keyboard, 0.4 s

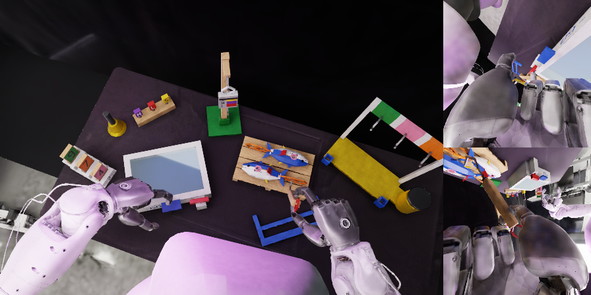R 180 814 149, -52 67 53, -26 47 -85, 17, tips -48 -81 193, -46 -107 194, -27 -77 97, -7 -80 91, 11 -88 81. L -168 899 132, 40 87 -28, 37 13 92, 58, tips -55 62 196, -54 129 197, -27 77 97, -6 80 92, 12 87 83. Camera 1032, 0 94 34, 100 0 0

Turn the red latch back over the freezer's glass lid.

R> x17 L> d53 f4 w21 i3 q1 l4 z2
